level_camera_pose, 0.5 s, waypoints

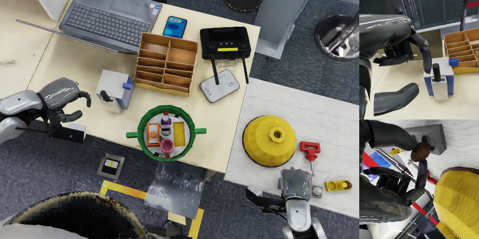R 355 957 68, 42 91 2, -4 0 100, 21, tips 64 131 75, 21 153 112, 8 114 53, -11 115 52, -33 111 53. L -279 793 270, 35 94 -4, -73 25 -63, 23, tips 45 -113 92, 15 -138 114, -6 -101 57, -21 -103 55, -45 -99 55. Camera 1002, 0 96 29, 100 0 0
R589739267542591502496500600021t500500500i500500500m500500500r500500500l500500500 L430698317535594496427525437023t500500500i500500500m500500500r500500500l500500500

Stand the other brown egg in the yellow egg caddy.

R606729267542591502496500600012t500500501 L430698317535594497427525437027t499499499i500501500
